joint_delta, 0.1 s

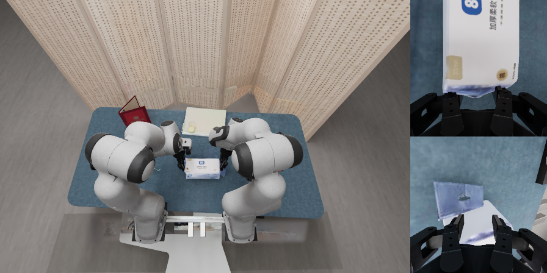R joints 7 -1 3 -159 23 132 40, 263 -150 80, -42 22 -88, -90 1 44, 40. L joints -14 -2 -11 -159 -32 139 45, 262 72 76, -35 -21 -91, -93 -1 36, 40. Camera -189 -33 1264, 48 -2 -88, 0 -100 2

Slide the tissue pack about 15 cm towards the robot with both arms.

R521439518419539541492501 L472442478433449523509499
